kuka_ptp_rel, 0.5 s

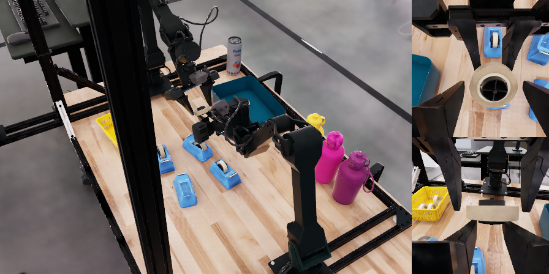R joints -4 111 53 43 -14 -4, 8 66 150, -15 96 -25, 99 16 1, 25. L joints -2 82 61 -33 -7 -8, 6 85 172, 9 -57 -81, -99 -15 0, 65. Camera -449 -754 981, 35 62 -70, 87 -49 0

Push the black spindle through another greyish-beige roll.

R: PTP_REL {A1 0.16, A2 1.47, A3 -1.25, A4 5.39, A5 0.61, A6 9.41}
R: GRIP(14.1)
L: PTP_REL {A1 -1.61, A2 -14.97, A3 -17.20, A4 14.90, A5 -2.77, A6 0.99}
L: GRIP(24.3)
